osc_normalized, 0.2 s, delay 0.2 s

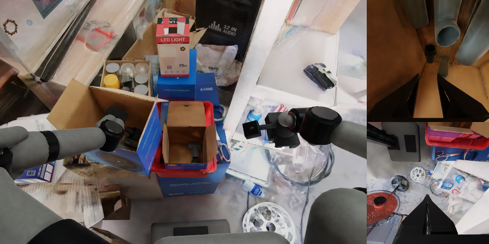R 319 -238 375, 1 0 -100, 100 0 1, 0. L 451 287 295, 45 32 -83, -84 46 -27, 40. Camera 44 49 1023, 48 -3 -87, -5 -100 0

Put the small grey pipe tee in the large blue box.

[0.000, 0.000, 0.000, 0.000, 0.000, 0.000, 1.00, 0.000, -0.002, 0.000, 0.000, 0.000, 0.000, 0.11]
